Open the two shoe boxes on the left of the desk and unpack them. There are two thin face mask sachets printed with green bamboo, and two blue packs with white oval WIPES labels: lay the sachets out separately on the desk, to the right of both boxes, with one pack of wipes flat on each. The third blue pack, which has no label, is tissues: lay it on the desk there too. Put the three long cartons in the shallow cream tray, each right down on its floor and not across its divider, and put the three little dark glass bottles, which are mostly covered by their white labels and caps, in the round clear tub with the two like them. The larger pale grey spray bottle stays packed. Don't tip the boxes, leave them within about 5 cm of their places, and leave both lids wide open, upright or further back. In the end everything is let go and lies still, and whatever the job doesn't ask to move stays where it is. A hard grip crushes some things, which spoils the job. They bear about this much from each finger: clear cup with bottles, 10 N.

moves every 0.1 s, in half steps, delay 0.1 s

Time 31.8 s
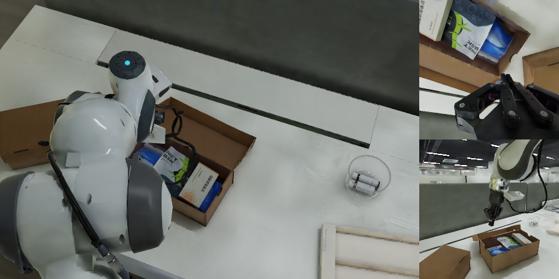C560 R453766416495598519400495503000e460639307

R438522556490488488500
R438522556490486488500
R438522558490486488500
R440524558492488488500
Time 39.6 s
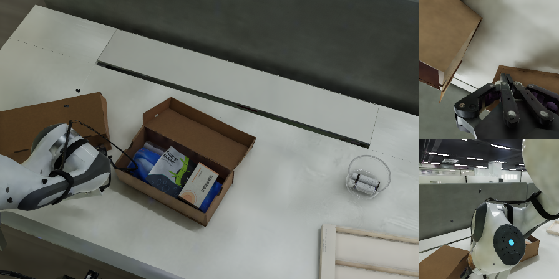C560 R422805422530570564406535505000e397685308

R499498496
R499498496
R499498496
R499498496
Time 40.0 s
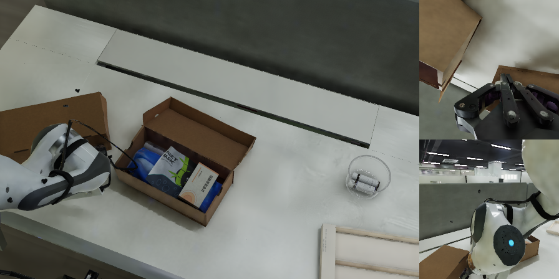C560 R422805422530570565407536504000e397685309

hold
hold
hold
R500496500
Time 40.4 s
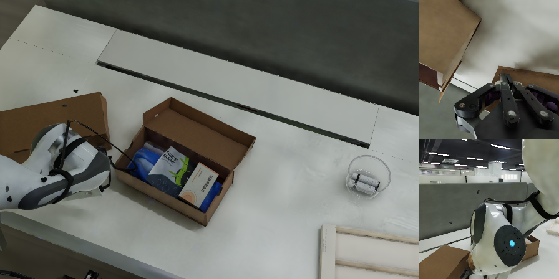C560 R422805422529571564406535504000e397685308

R500496500
R502496500
R504498501
R504498499
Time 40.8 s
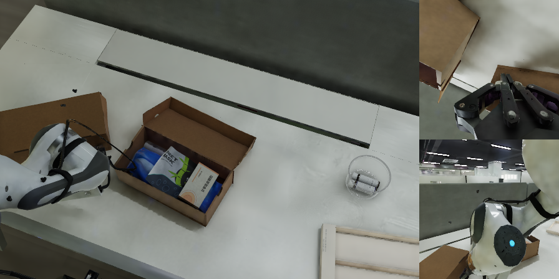C560 R421805422529570565406535505000e397685309

R504500499
R504500499
hold
hold
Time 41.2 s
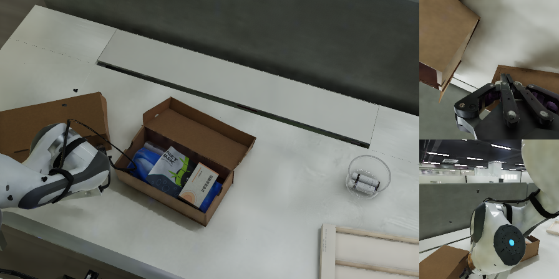C560 R422805422530570565406534505000e398684309

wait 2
R500490498
R500482500
R500472500
R500466500
R500464500
R500464500e525450497
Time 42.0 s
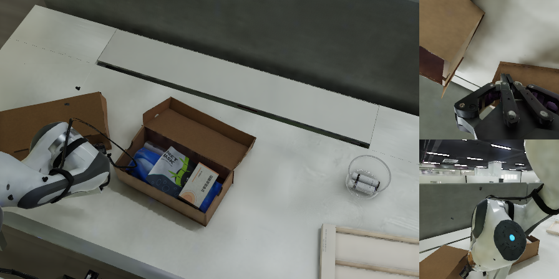C560 R422801422529570565406535504000e399680308

R500464500e527450498
R498464500
R498462500
R498462500
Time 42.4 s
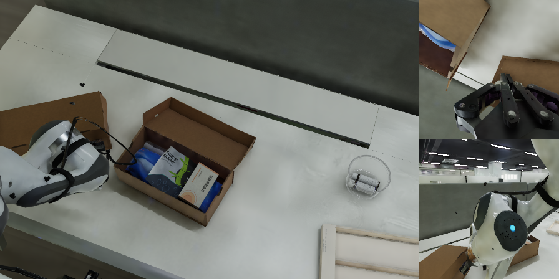C560 R422796422529570565407535504000e402674308

R500464500
R500466500
R500466500
R500466502
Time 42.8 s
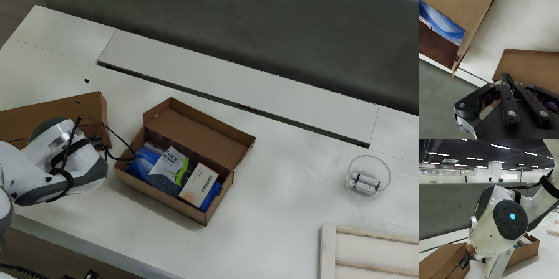C560 R422791423529570565407535504000e405669308

R499462506496502501500
R498458508493500503500
R497448514486496507500
R496438520481492512500
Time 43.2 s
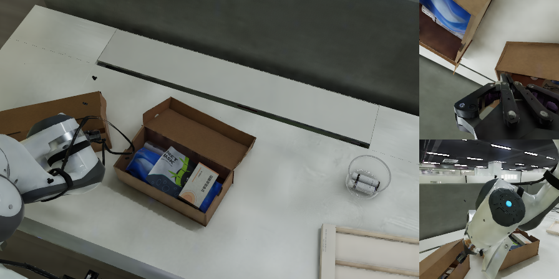C560 R421786424529571564407535503000e411663308

R496430526476490515500
R495428530476490517500
R495430532476488517500
R493438531478488518500
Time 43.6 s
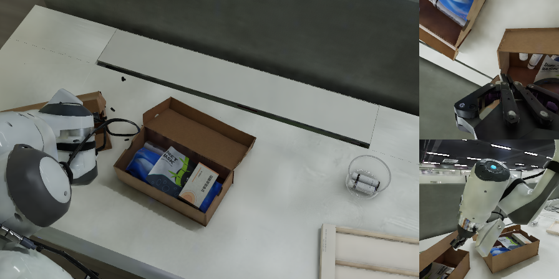C560 R420773431520580557404528494000e430652313

R488452534478488518500
R486466542478490516500
R484478552480490516500
R480488561480492516500
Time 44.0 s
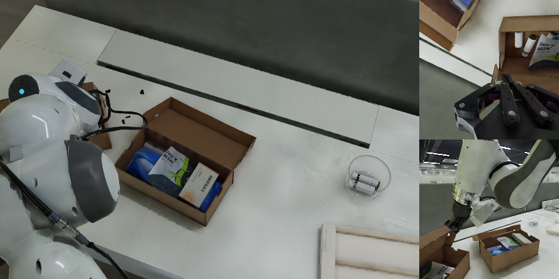C560 R418762436509586550403519486000e444647314

R481500567482492516500
R477508575484494515500
R475522583486496515500
R474534588486498515500
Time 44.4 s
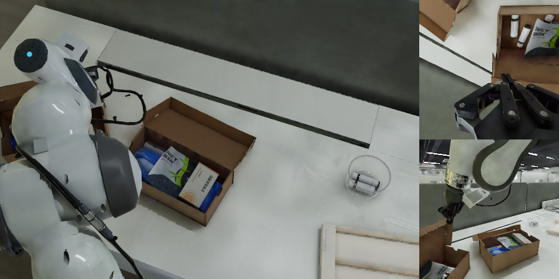C560 R417754443503589545403513480000e450647317

R473546592486498515500
R472552596489498514500
R472560598489500514500
R469566600491500514500
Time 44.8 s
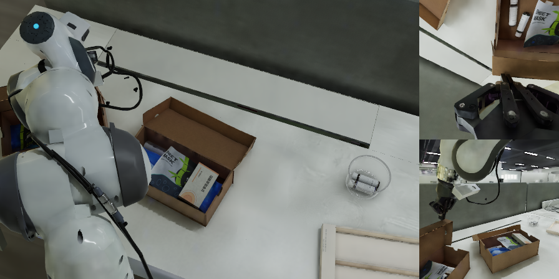C560 R414752455497591542403508477000e452654325

R468574597491500514500
R468578597491500514500
R472586590493502511500
R473588582494502509500
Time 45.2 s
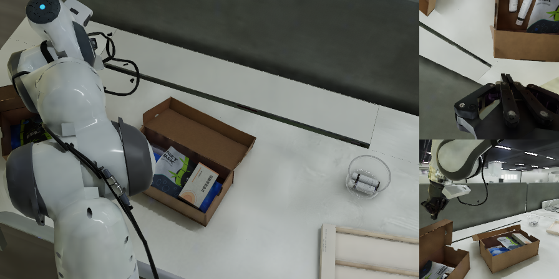C560 R412754465494592540403505475000e452662332

R474588570494502509500
R476580550494502507500
R476576542496502507500
R476572534496502507500
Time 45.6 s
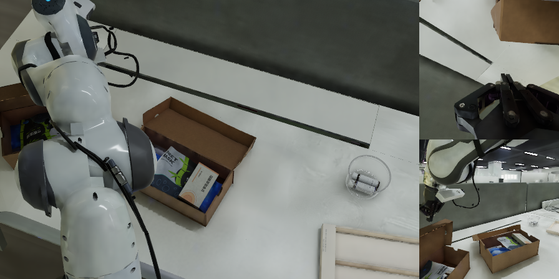C560 R411758474493592540403503475000e451672338

R475572529497502505500
R475572527495502505500
R476572525495502505500
R476572523495502505500
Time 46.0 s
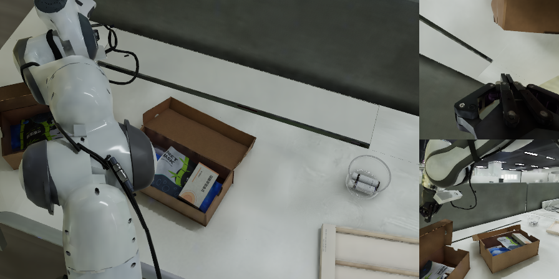C560 R410759477492591540403502476000e451676340

R476574523495502505500
R476572517495502505500
R477568513497502505500
R478566507
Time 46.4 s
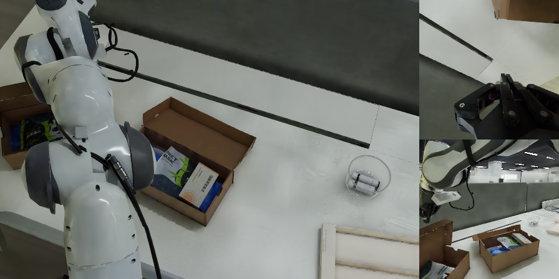C560 R410760480492591540403502476000e450680342

R479564503
R479562503
R479562501
R483558502
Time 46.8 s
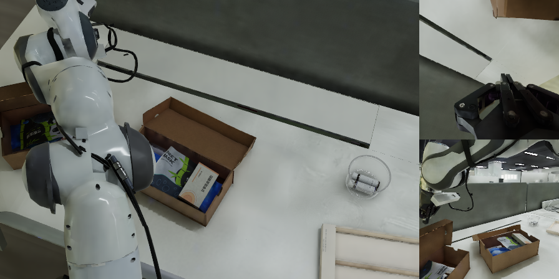C560 R408762480491592539403500476000e449683343

R491548502
R497532505
R501514506
R503500505
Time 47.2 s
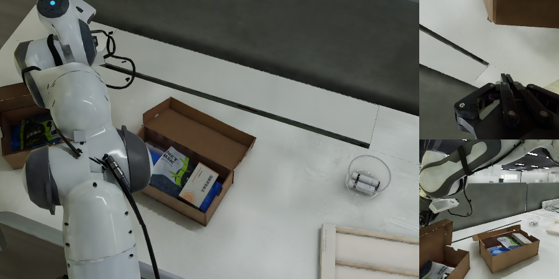C560 R407769480491592538403500477000e448687344

R504494501
R502494498
R501496496
R501498494
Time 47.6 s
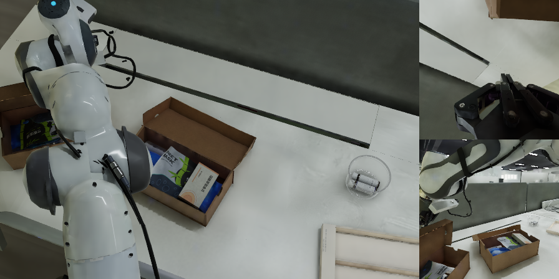C560 R407768481490592539403500477000e447687344

R501498494
R501498494
R501498494
R501498494
R501498494
R501498494
R501500494
R501500494
R501502494
R503500497
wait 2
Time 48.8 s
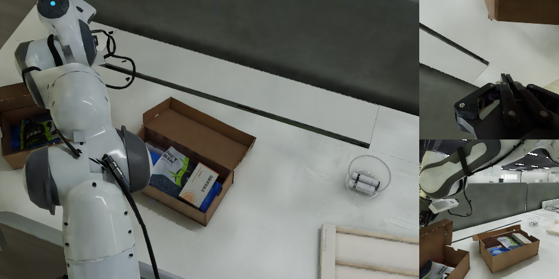C560 R407768480491592538403500476000e448687344

hold
hold
hold
hold
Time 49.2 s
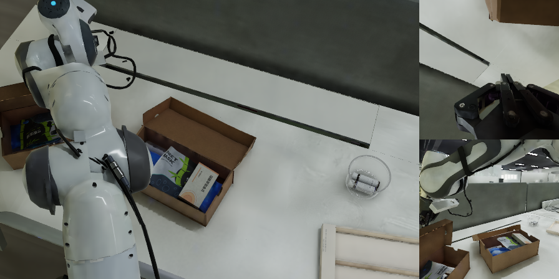C560 R407768480491592538403500477000e448686344

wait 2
R498478491
R498456481
R500436471
R500426463
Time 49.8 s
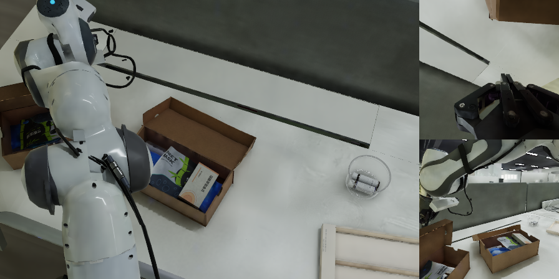C560 R407764479491592539403500476000e448683342

R502424455
R502430447
R504442435
R506450428
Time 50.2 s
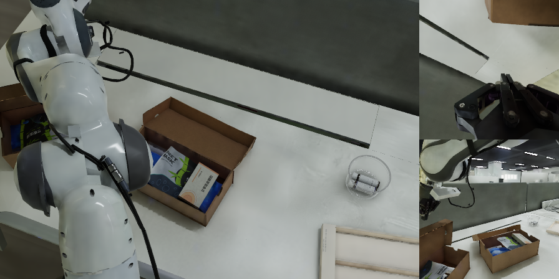C560 R407754475491591540403501475000e449673339

R506464419
R507472413
R508484408
R509492404
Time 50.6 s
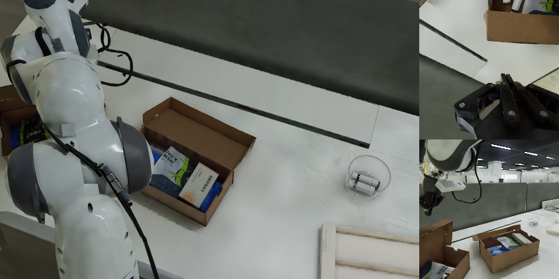C560 R408748465491592539403501474000e451661331

R509496404
R509496404
R509494406
R508492408
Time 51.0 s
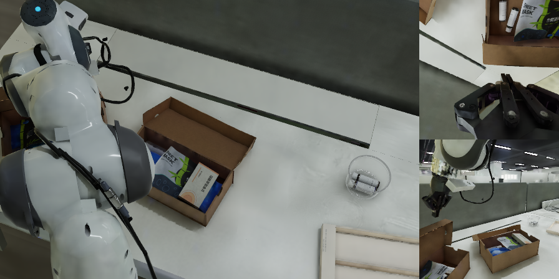C560 R410748452491592538403501474000e453652322

R508492410502506502500
R506494411503506503500
R504506419503504503500
R503518425
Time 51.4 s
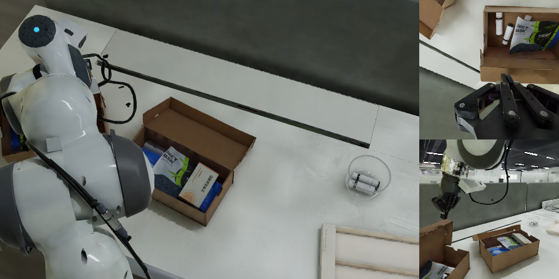C560 R411749441491592539403501475000e454645315

R498538444503504503500
R494552464503504503500
R491562486503504503500
R489568502504504501500
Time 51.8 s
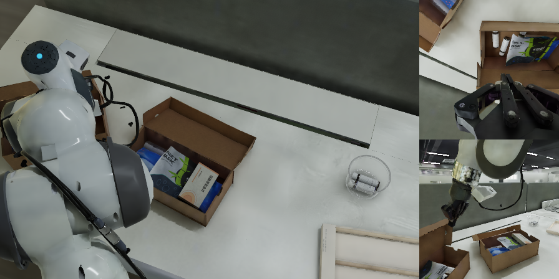C560 R412756430490592539403500475000e454643312

R482566527506504501500
R473566545506504501500
R468540569
R463514590
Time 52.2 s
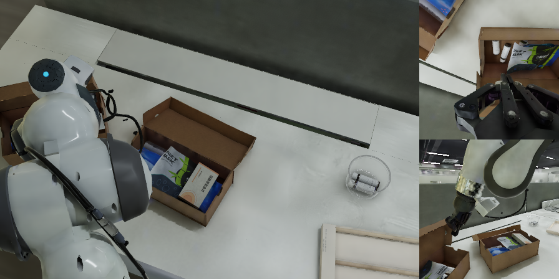C560 R412764429490591539403500476000e453645315

R461490608
R464482613
R465482611498500498500
R461486610
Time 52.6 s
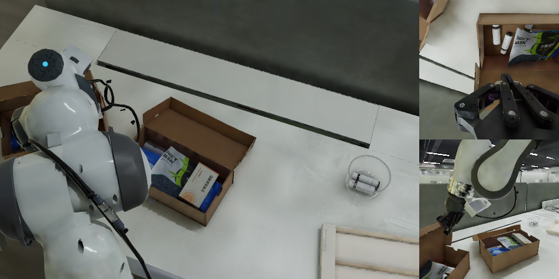C560 R410763439489590541403499477000e452649320

R461490610
R460496612497498497500
R462504613
R462510614
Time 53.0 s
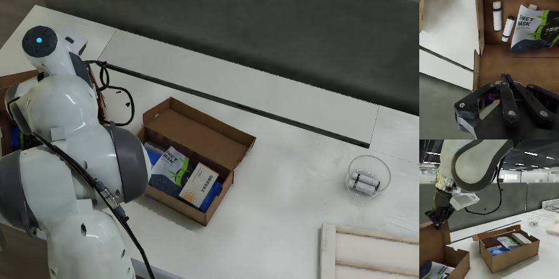C560 R407760450490591540403500477000e451655326

R462520614
R460526612
R462534604
R464536595502498500500
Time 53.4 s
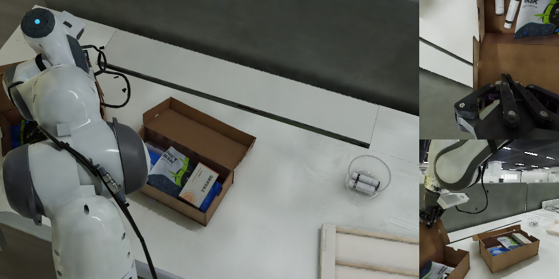C560 R404761463491591540403500477000e449665333

R469536583
R475528564
R479524557
R481520549
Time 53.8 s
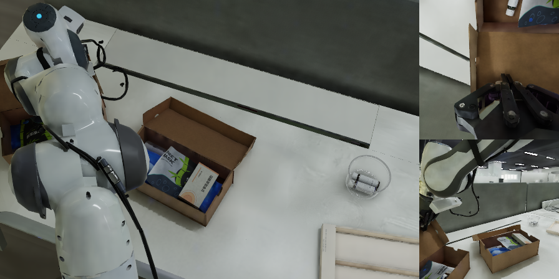C560 R402765471490591540403500477000e448674339

R480518545
R480518543
R481518541
R483518539
